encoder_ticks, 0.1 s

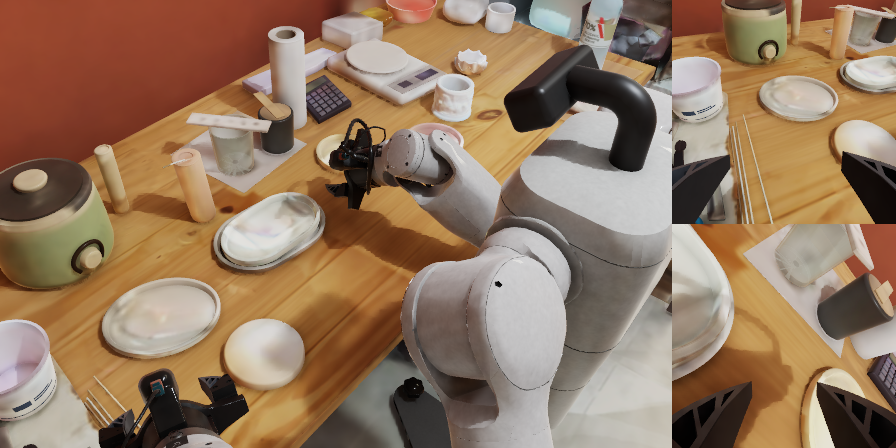R joints 89 93 -104 -121 -84 48 58, 484 -141 57, 81 -5 -58, 41 -65 63, 45. L joints 129 -64 -167 -128 -16 51 -82, 257 412 177, 76 -32 -56, -37 -93 3, 90. Camera -131 570 810, 47 -55 -69, -75 -66 1
3058,3108,870,666,1097,2589,2710,45,3518,1319,152,589,1866,2623,1110,90

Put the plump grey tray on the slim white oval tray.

3046,3115,1009,657,1230,2621,2648,44,3518,1319,152,589,1866,2623,1110,90
